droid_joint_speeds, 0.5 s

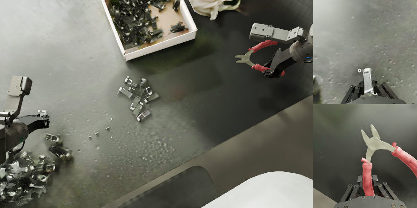R joints 41 85 -74 -93 45 34 33, 339 -443 61, 19 16 -97, 66 -75 1, 19. L joints -42 49 60 -84 -60 49 -3, 516 227 58, 43 -27 -86, -53 -85 0, 16. Camera 145 41 885, 29 -15 -95, -46 -89 0

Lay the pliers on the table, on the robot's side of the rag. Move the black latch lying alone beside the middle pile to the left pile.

[-0.03, -0.11, -0.02, 0.22, -0.03, -0.11, 0.03, 1.00, -0.06, 0.00, 0.14, 0.20, 0.19, -0.20, -0.30, 1.00]
